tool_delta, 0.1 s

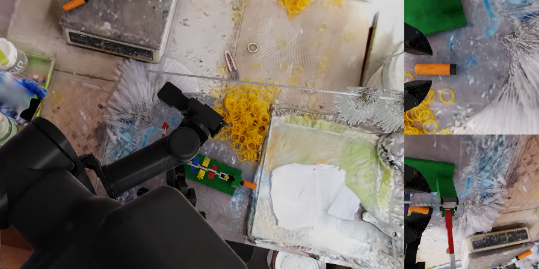R -80 1107 89, -21 62 76, 25 -71 65, 31. L -18 1172 207, -9 99 5, 60 1 80, 39. Camera 1229, 0 99 16, 100 0 0

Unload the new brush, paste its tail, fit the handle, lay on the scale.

R500500500500500500501 L498501500499500500501
